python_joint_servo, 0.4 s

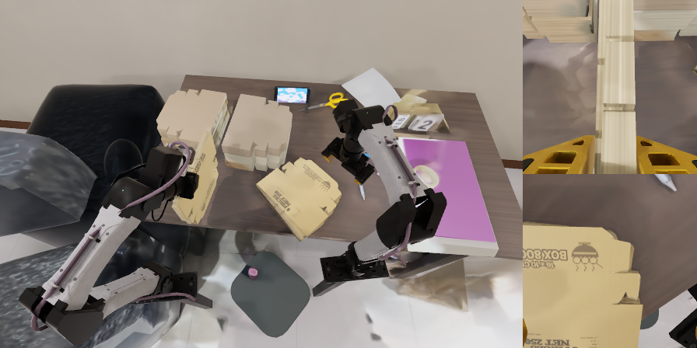R joints 7 88 88 -89 5 60, 260 -292 203, 4 -8 -100, -79 -61 2, 94. L joints -33 62 68 -58 -9 -11, 253 179 248, 60 -19 -77, -31 -95 -1, 18. Camera -140 -4 922, 49 -3 -87, -10 -99 -2
right.servo_j([0.125, 1.528, 1.541, -1.557, 0.091, 1.042])
right.gripper.move(0.094)
left.servo_j([-0.569, 1.089, 1.192, -1.005, -0.155, -0.193])
left.gripper.move(0.018)

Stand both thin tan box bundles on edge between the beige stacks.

left.servo_j([-0.499, 1.265, 1.278, -0.899, -0.112, -0.144])
left.gripper.move(0.000)
